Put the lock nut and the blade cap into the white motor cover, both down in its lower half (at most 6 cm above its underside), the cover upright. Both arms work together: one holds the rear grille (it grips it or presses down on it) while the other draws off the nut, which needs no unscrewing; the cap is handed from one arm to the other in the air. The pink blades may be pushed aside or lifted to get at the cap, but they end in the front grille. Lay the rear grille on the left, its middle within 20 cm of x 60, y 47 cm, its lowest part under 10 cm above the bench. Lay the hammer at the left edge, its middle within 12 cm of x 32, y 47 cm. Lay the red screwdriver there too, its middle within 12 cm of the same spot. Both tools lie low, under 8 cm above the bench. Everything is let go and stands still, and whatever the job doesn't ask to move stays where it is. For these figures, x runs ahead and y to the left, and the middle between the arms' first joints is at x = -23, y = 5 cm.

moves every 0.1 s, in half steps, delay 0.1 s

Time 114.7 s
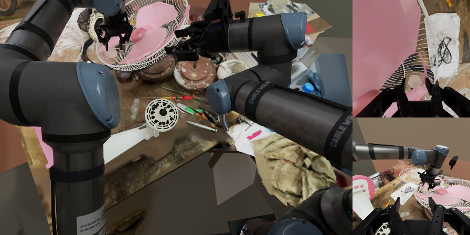C559 R502601375415542532535500594073 L444661427482598494410481461054

L477568514
L476550526
L476534536
L475520542
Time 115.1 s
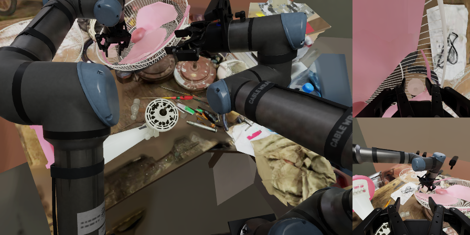C559 R502601375415542532535500594073 L442669429482598494410481461054

L481512533500500500460
L487506524500500500460
L491504512500500500460
L494502507
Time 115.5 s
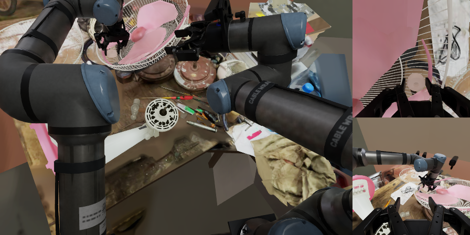C559 R502601375415542532535500594073 L440670433481598494410481461046

L495500503500500500460
L496500501500500500460
L498500502500500500460
L502498490500500500460
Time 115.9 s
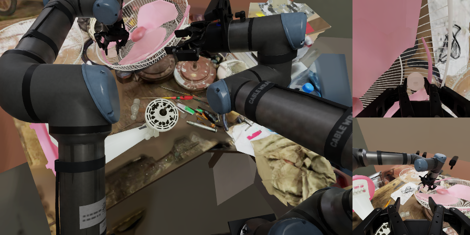C559 R502601375415542532535500594073 L440670433481598494410481461045

L508494479
L517468477
L523438478
L534392485
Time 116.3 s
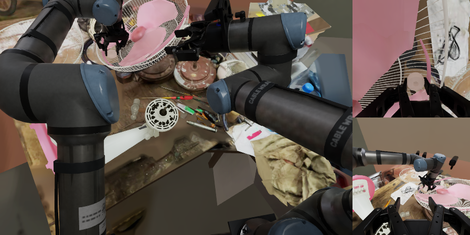C559 R502601375415542532535500594073 L440669432481598494410481461045

L541354488
L559338471501510484490
L576334450501520465490
L594348419502534443490
